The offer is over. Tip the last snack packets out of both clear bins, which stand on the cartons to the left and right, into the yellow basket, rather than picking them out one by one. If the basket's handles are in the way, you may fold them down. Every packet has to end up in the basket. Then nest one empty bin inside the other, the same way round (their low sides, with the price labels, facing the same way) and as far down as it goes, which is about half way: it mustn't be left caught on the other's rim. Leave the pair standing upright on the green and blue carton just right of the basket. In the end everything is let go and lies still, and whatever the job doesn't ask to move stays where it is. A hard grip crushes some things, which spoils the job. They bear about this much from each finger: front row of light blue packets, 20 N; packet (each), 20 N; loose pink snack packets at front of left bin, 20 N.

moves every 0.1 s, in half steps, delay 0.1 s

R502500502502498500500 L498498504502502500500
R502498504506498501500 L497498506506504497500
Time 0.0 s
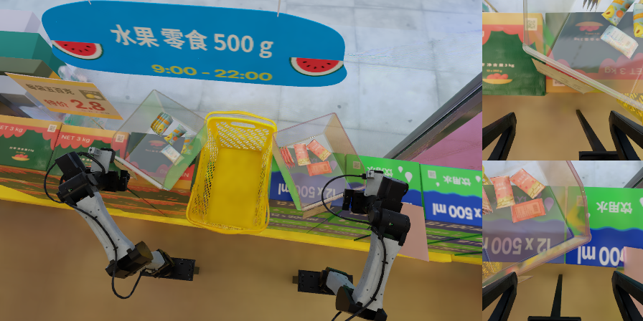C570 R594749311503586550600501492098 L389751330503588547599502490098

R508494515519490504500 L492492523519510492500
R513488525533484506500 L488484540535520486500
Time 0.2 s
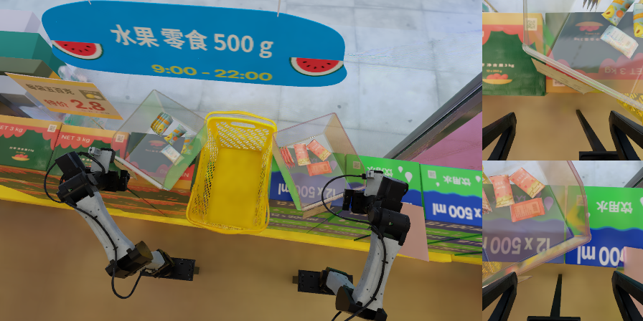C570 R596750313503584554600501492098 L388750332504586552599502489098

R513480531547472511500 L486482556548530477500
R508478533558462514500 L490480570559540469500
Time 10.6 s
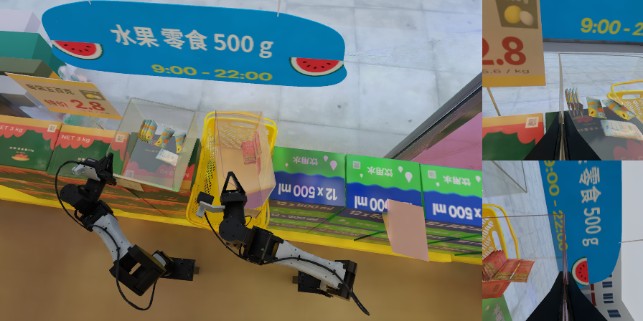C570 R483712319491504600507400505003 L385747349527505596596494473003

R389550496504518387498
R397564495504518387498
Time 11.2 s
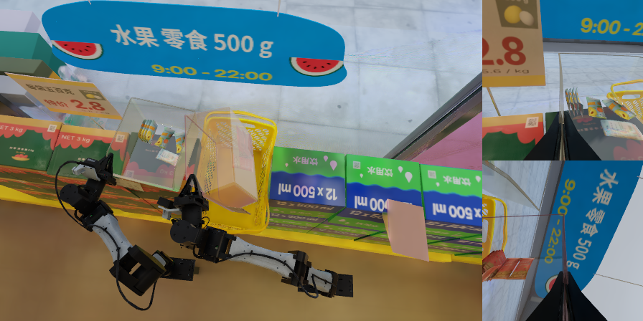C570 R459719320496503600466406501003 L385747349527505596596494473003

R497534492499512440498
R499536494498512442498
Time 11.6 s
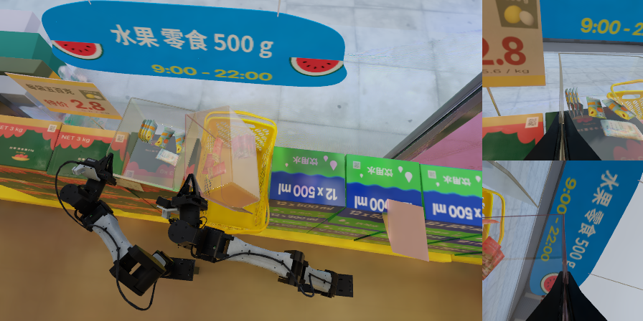C570 R460717319497502600464407501003 L385747349527505596596494473003

R489548495496508446498
R489548495496508448498
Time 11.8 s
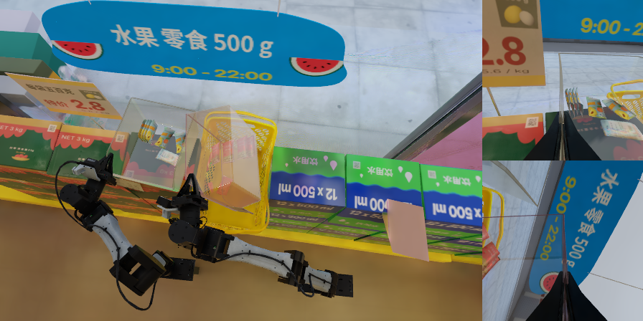C570 R461718319498502600462408501003 L385747349527505596596494473003

R489544495497506452498
R492534497497504458498
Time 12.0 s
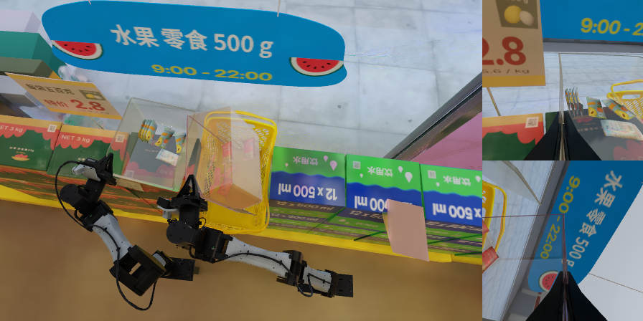C570 R459720319500502600456410502003 L385747349527505596596494473003

R496526498498504464498
R500520502499502470498
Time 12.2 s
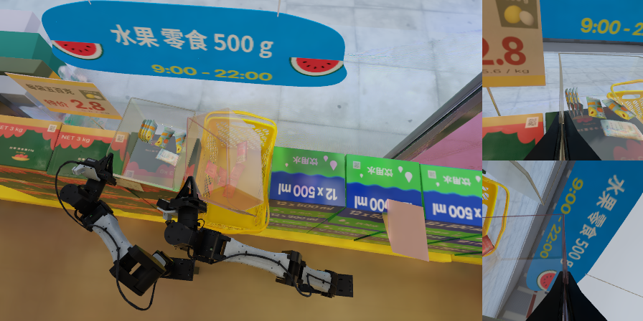C570 R459722318501503600451413503003 L385747349527505596596494473003

R500516502499502476498
R500506502498500484498
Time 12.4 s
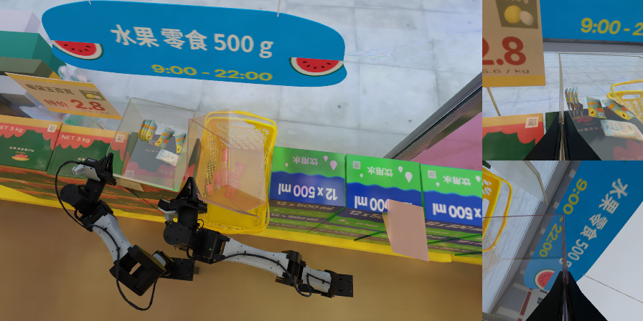C570 R459724319502503600446416504003 L385747349527505596596494473003

R502492500499500492498
R502488500
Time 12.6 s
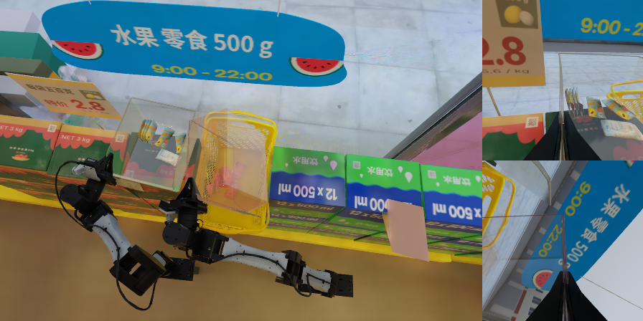C570 R459725319502504600443418504003 L385747349527505596596494473003

R502486500
R502490500
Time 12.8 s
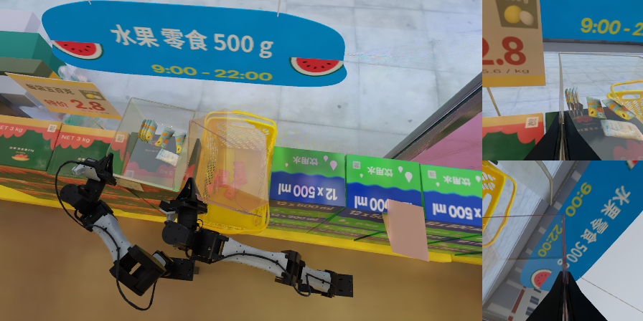C570 R459724319502504600443418504003 L385747349527505596596494473003

R502494500
R502494500
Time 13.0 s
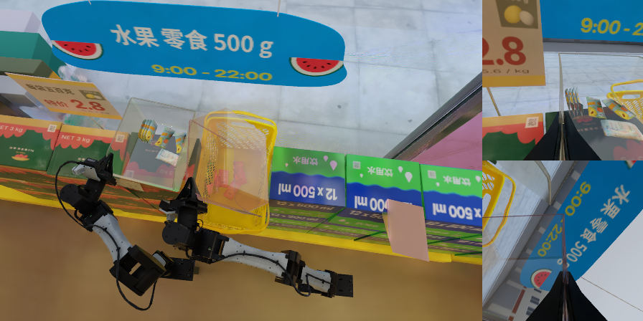C570 R459723319502503600444417504003 L385747349527505596596494473003

hold
hold
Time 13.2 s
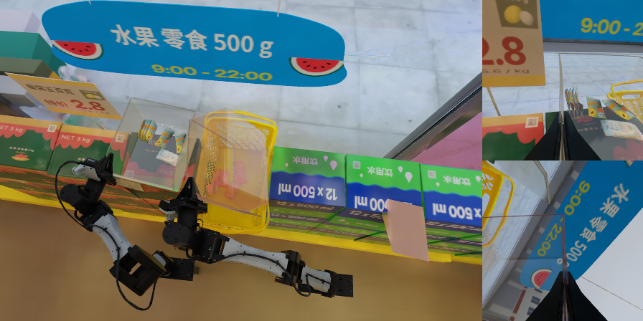C570 R459723319502503600444417504003 L385747349527505596596494473003

hold
hold
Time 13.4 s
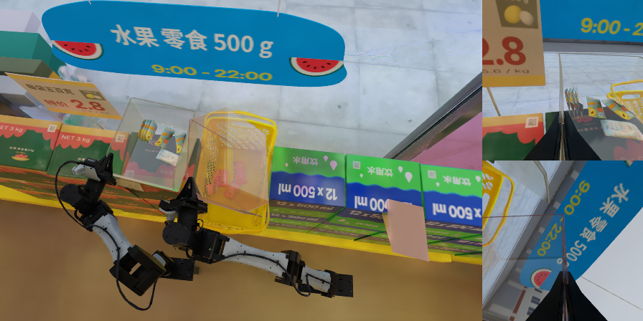C570 R459723319502503600444417504003 L385747349527505596596494473003

R506498499500500502498
R512496501500500504498
R542480499502500514498 L502494500502500502498
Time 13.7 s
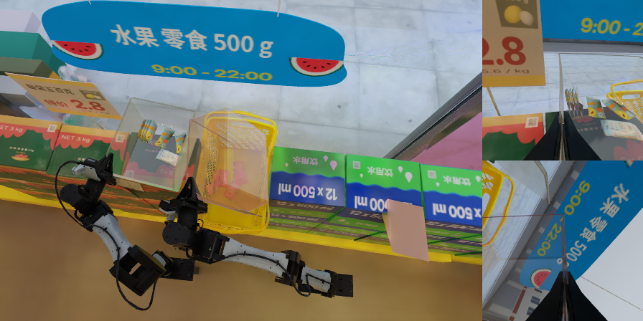C570 R459724319502504600443418504003 L385747349527505596596494473003

R572462498501500526498 L506488497502500504498
R622428495501500546498 L521460490504498516498
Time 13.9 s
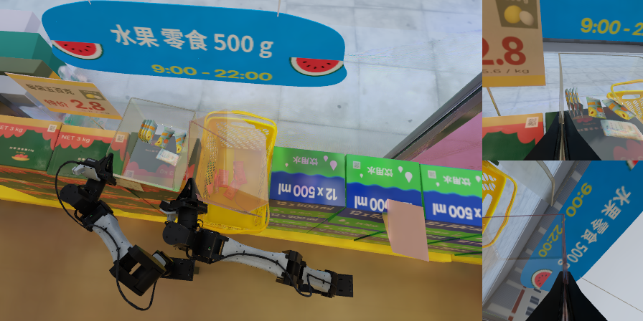C570 R460728318501505600442419504003 L385747348527505596596494473003

R660392494503502568498 L536432484507498525498
R689386497505506582498 L558390479515498547498
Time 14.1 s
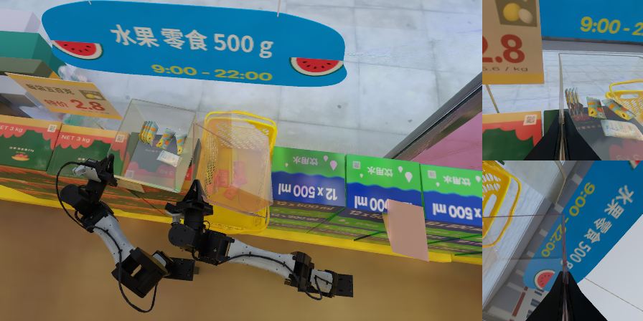C570 R469723317499505600450414504003 L387747346526508596596492475003

R697402498505508584498 L572352478523498564498
R685430498505506582498 L592336474527500578498
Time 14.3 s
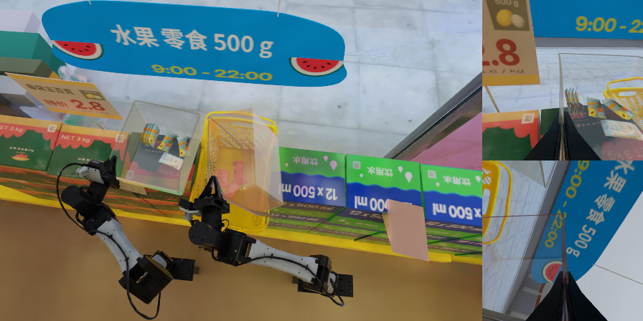C570 R486712317503504600467406505003 L393740344525510596597502475003

R667452498505502580498 L601338471529500583498
R651464497505498580498 L611358470530498589498
